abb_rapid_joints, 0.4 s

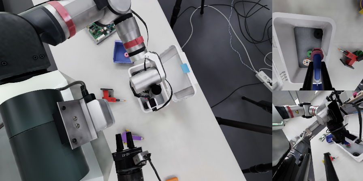R joints -24 -85 83 -132 -34 -35 -69, 109 -75 314, 22 97 -11, 75 -24 -62, 33. L joints -79 40 -91 -100 62 64 94, 268 79 121, -3 -1 -100, -100 -1 3, 16. Camera 182 -23 918, 6 14 -99, 91 -40 0
T_ROB_R: MoveAbsJ [-23.7,-84.9,83.0,-131.9,-34.2,-34.6,-68.6], vmax, fine, tool0;
T_ROB_R: g_MoveTo 33.3;
T_ROB_L: MoveAbsJ [-79.4,39.8,-90.5,-100.2,61.8,63.9,93.6], vmax, fine, tool0;
T_ROB_L: g_MoveTo 15.7;

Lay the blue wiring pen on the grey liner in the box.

T_ROB_R: g_MoveTo 34.3;
T_ROB_L: MoveAbsJ [-78.2,38.8,-91.5,-97.9,60.0,62.1,94.0], vmax, fine, tool0;
T_ROB_L: g_MoveTo 0.0;
